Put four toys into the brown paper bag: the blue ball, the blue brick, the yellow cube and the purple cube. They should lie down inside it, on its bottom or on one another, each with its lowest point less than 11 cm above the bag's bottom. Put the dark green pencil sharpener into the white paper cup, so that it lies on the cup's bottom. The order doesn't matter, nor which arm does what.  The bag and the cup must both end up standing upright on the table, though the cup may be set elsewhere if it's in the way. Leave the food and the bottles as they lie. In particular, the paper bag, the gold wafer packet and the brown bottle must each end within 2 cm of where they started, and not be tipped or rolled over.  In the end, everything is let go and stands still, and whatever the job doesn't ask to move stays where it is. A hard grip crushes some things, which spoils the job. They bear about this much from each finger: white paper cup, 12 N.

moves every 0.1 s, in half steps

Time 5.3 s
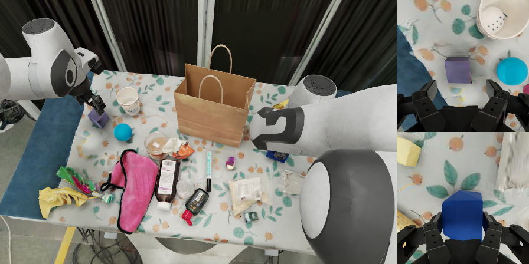C562 R570702345501600501470501405056e553560261 L416693376501600499586498448074e419563279

R480334500496454498490 L495506511
R474314501496442496490 L495506509
R468312499494434497490 L495508507
R468318497493428495490 L495508507
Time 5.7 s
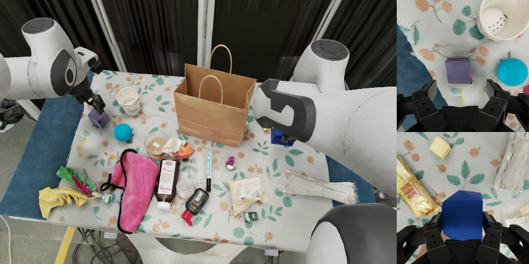C562 R568678348504600501496501400056e550555248 L416693376501600499586499449074e419563279

R468332497491426495490 L495508507
R468342497489424495490 L495508507
R462352500487424495490 L495508507
R458356504487424493490 L495508507
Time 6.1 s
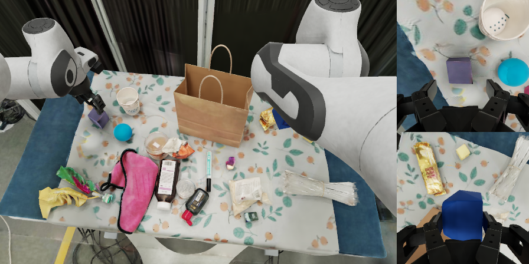C562 R564655351508600500531498405056e548552239 L415693376500600500586500449074e419563279

R443364512485424494490 L497508506
R431370517485424496490 L498506504
R406390526483424496490
R391408534483424496490
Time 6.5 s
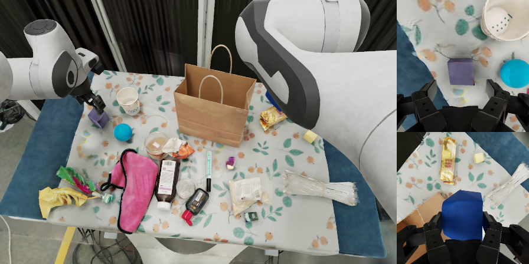C562 R555637355512599500562493422056e546552238 L415694377500600500586500449074e419563280

R370440542481424496490
R357466552479424496490
R357494554479430496490
R363510553479436496490
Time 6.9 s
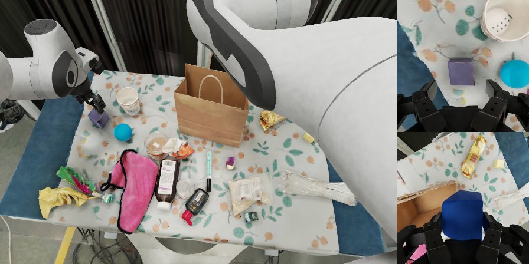C562 R535631362515599499584487448056e544554245 L415694377500600500586500449074e419563280

R384516547482448498490
R402514539484456498490
R429508528486468499490
R446500518488476499490
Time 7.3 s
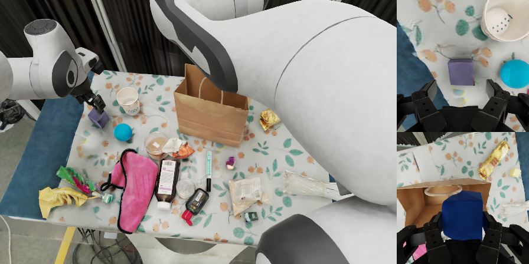C562 R521635369517599498592484465056e541557255 L415694377500600500586500449074e419563280

R466494506490484501490
R479490496492488501490
R487488491492490501490
R491486487492492501490
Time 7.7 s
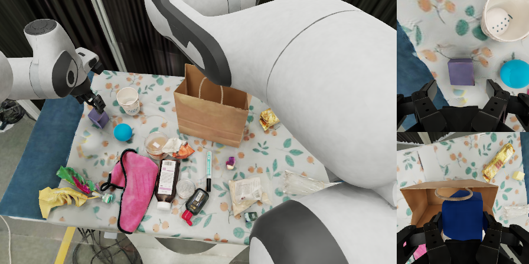C562 R519635371516599498593484467056e540558258 L415694377500600500586500449074e419563280

R490488485492492499490
R490488485494492499490
R490490485494492501490
R488490485494492501490
R488490485494492501490
R488490485494492501490
R488490485494492501490
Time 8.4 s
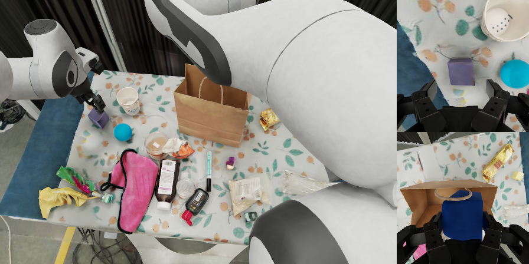C562 R519635371517599498593483468056e540558258 L415694377500600500586500449074e419563280

R488490485494492501490
R490492485494494501490
R491492489496496500490
R495496492
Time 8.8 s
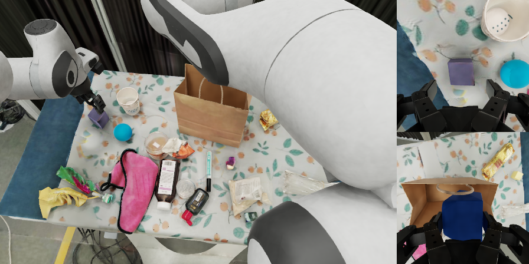C562 R518634370517598496594482471056e540558258 L415694377500600500586500449074e419563280

R498498496
hold
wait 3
R500522498498504502490 L500514504500494500500
R498544498498508502490 L501530508500488500500
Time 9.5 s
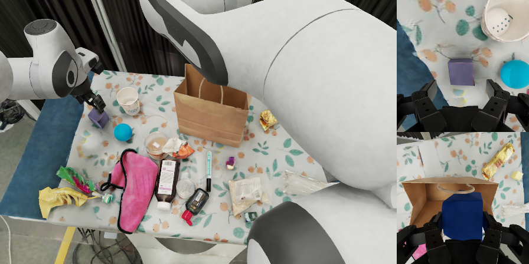C562 R517634369517598496594482471056e540559258 L415694377500600500587500450074e419564281

R502586498498508502490 L501552510500486500500
R506622497500508502490 L501570510500488498500
R510646499502506502490 L501572510500492498500
R514656497504506502490 L501566510
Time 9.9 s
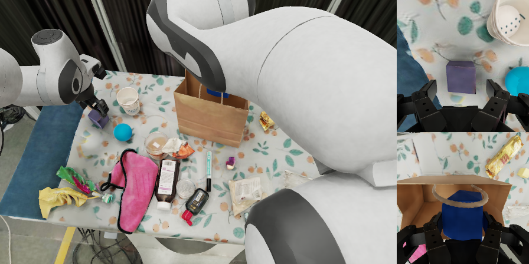C562 R518649369517598493594482471056e540560261 L415702377499600500589500455074e419567285

R518656496506506501490 L501548510
R520652496506506499490 L501532512
R522646498506504499490 L501516512
R520640498508504499490 L501506512
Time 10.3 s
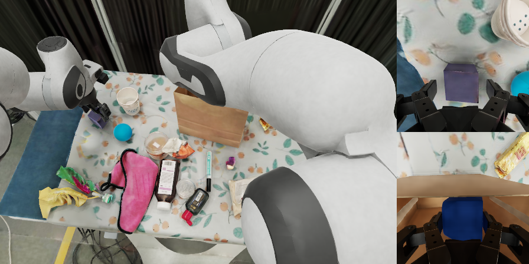C562 R520671368516598492594482471056e540563267 L415707377500600500589500455074e419569288

R518624500508504499490 L503502510
R516608500508504499490 L503502508
R514580501508504499490 L503504506500498498460
R512556503508504499490 L503504506500498498460
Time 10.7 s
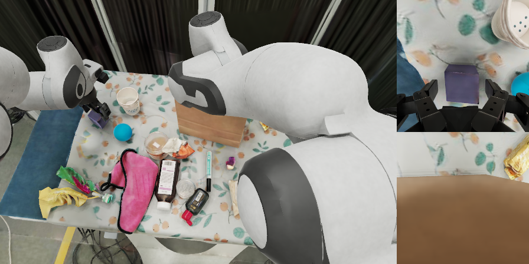C562 R521686367516598492594482471056e540566272 L415707378499600500589500455067e419569288

R508532503508504499514 L503506506500498498460
R507518505508504499508 L503506506500498498460
R507510505508504499508 L503506506500498498460
R506510503508504499500 L503506506500498498460
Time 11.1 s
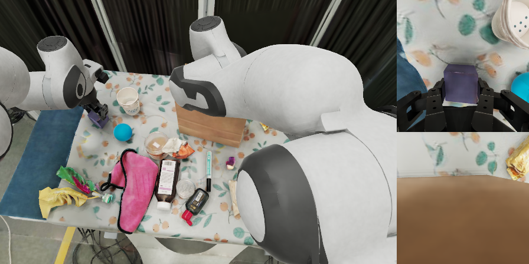C562 R521688367516598492594482470064e540567273 L415707378499600500590500456043e419569288

R505484506508504499500 L503482506500498498460
R501460506508504499500 L503460506500498498460
R497418506508504499500 L520420502500498498460
R492382505506504499500 L538384494
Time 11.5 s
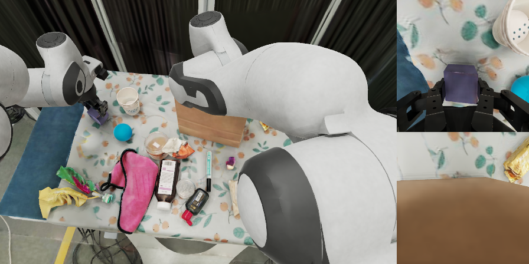C562 R521683369517598494594482470064e540566271 L415704380499600501590501456043e420568287

R490358499 L569356483498498500490
R486346498 L592342476498496502490
R483348496 L609344470498496504490
R483356496 L613350468499496506490
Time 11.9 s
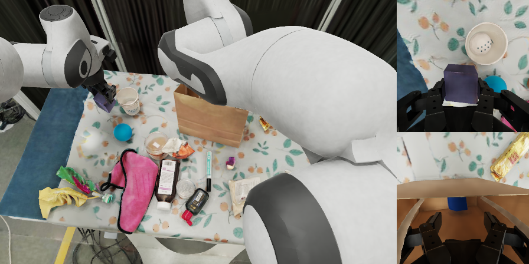C562 R520661370518598495593482468064e540561264 L429683381499600503591502458043e424561276

R485374496 L609358468497496508490
R486392498 L603362469497494510490
R505422493 L601364471497494510490
R523446491 L600364475499494510490
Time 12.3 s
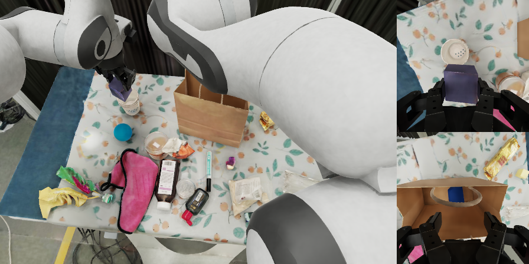C562 R519644369518598495593482468064e540559259 L447664379496600504592506460043e427557267

R567472483 L602368477499494512490
R608488476500504504500 L604370479499494512490
R646502470501510506500 L612380478499494512490
R669512460503516510500 L620390479499494512490
